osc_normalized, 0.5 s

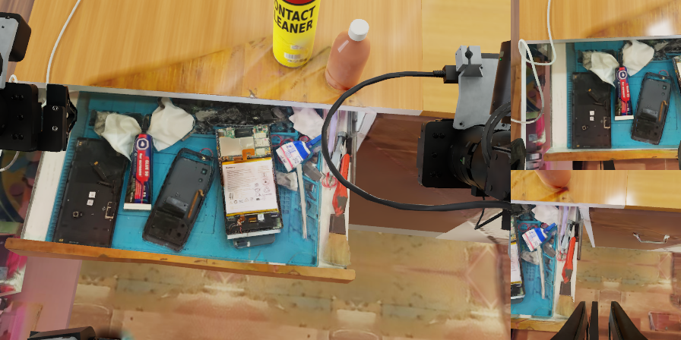R 290 -217 291, 46 4 -89, 8 -100 -1, 16. L 282 261 306, 46 -2 -89, -1 -100 1, 98. Camera 61 -23 823, 32 3 -95, 9 -100 0

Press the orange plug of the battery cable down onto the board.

[0.097, 0.393, -0.226, 0.000, 0.001, 0.058, 1.00, 0.000, 0.000, 0.000, 0.000, 0.000, 0.000, -1.00]
